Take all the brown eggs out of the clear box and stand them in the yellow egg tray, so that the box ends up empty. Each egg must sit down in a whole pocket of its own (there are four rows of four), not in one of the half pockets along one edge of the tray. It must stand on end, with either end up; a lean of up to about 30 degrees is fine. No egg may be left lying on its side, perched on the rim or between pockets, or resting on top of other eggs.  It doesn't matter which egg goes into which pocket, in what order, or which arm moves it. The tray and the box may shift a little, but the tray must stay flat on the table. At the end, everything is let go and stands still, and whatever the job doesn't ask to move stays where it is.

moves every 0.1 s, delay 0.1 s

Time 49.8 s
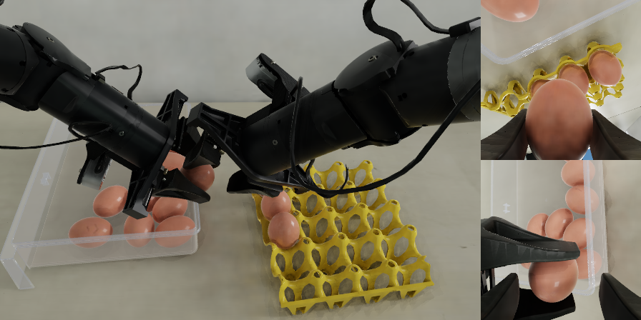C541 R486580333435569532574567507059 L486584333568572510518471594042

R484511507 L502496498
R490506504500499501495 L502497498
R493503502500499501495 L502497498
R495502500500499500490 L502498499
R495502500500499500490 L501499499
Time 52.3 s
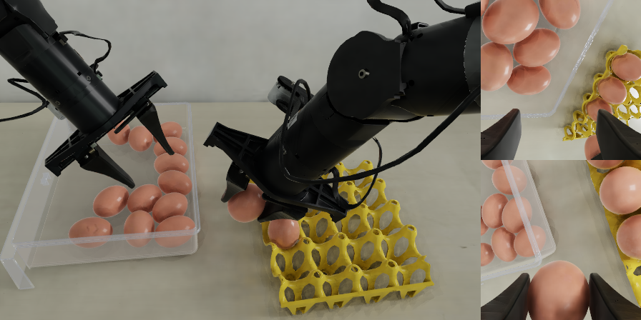C541 R499585324461589524586545475042 L466583338550587497579456544055

R523503477483517480500 L461515518526555523500
R523504476482517480500 L461515518523556523500
R521506478483515481500 L465514516518552521500
R520507479484513483500 L469512515514547519500
R515506485489509487500 L478510513511534514500
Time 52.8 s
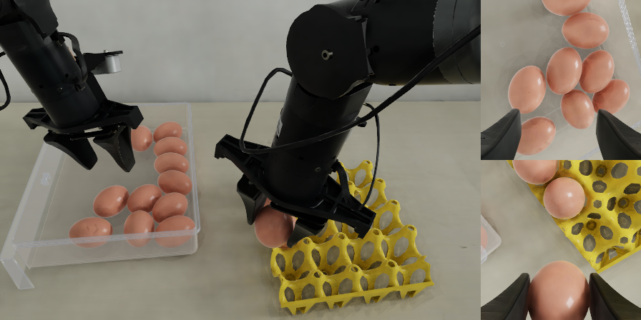C541 R507585315488599508585514449042 L451587344522598501591480465055

R511504490493506490500 L485507510508523509500
R506503495496503493500 L492506507505512505500
R504502497498502495500 L495505506503505503500
R502502499499501497500 L496505504502502502500
R502502499499500497500 L497505503
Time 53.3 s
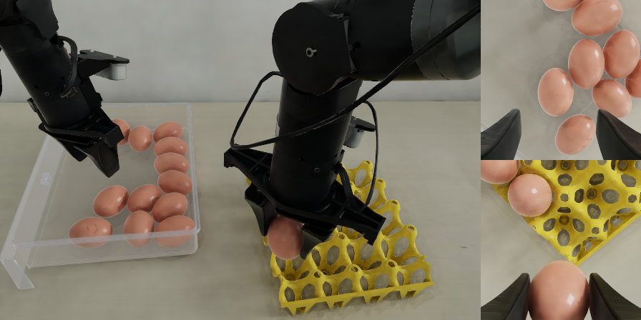C541 R510586312496600501581504442042 L447588346514599503581490442055

R502502499499500497500 L497505503
R501502499499500497500 L497504504
R501502499499500497500 L497504504
R502502499499500497500 L497504504
R502502499 L497504504
R502502499499500497500 L497504504
R502502499499499497500 L497504503
R502502499499499497500 L498504502
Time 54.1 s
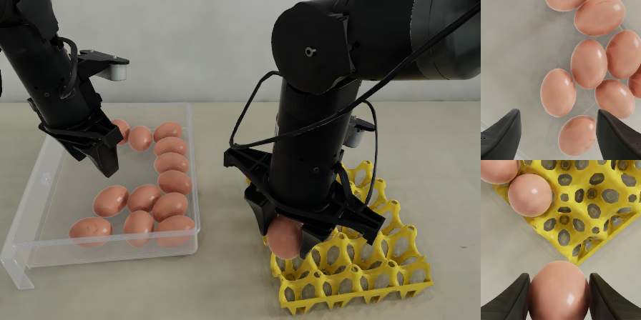C541 R510586312496600501581504442042 L447588346513599504581492441055

R501502499 L499503500
R501502499 L499502500
R501502499 L499502500
R501502500 L499502500
R501501500 L499502500
R502502500 L499502500
R502501500
hold
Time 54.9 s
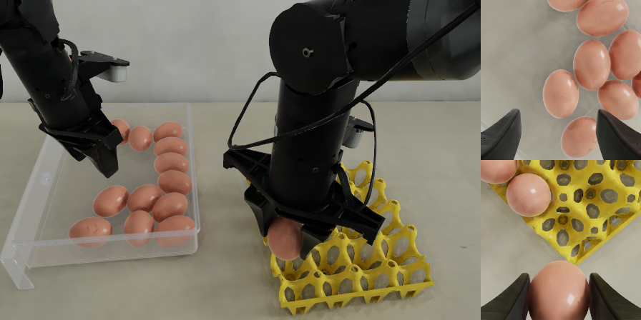C541 R510586312497600501582503442042 L446589347513599505580492441055

R501502499
R501502499
hold
R503504502 L500507500498500501500
R505506505 L501514500495501501500
R508511510 L501521500493501501500
R511516515499500498500 L502523499492501501500
R510521515 L502524498492501501500
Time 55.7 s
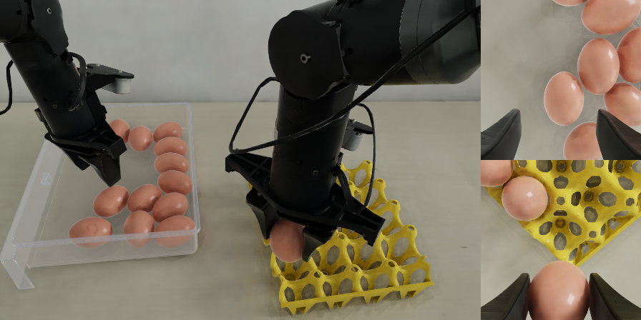C541 R511588313499600499582501442042 L446594347512599500580491441055

R507524513 L502525498493501501500
R503524509 L502523499495501500500
R503525505 L502521499497501500500
R503522502 L502517501
R502518502 L503514502
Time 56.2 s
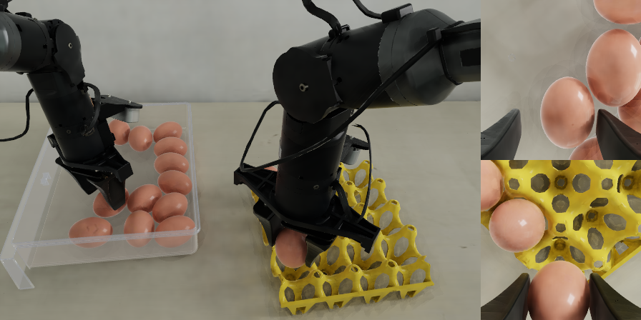C541 R513596316500600499581500442042 L446605346510599491580486441055

R502514502 L503511501
R502511501 L503509499
R503508501500500499514 L503505498499500499495
R503506501500500499511 L503503498499500499495
R503505501500500499505 L503501498499500499490
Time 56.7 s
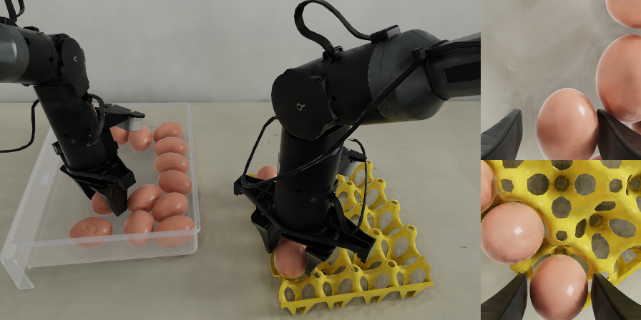C541 R513600316500600499581500442050 L446609347510599492580487441052

R503504501 L503500499499500499490
R503504501 L503500499499500499490
R503504501 L503500499500500499490
R503504501 L503499500500500499490
R503504501 L503499499500500499495
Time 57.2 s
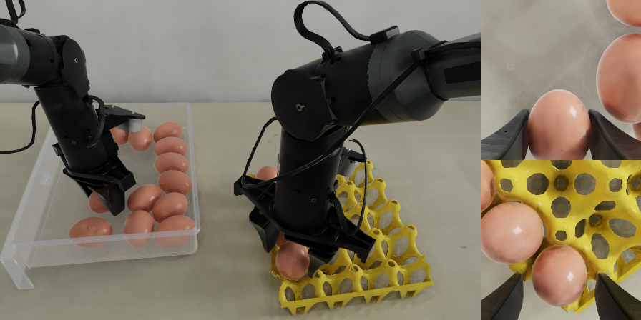C541 R513600316500600499581500442053 L446609346510599491579487441041

R502503500 L503499499500500499495
R502496500 L503493499501499499495
R501489500 L503486499502499499505
R500475501501499501500 L506469498503496498500
R498461502503498503500 L508451498504492496500
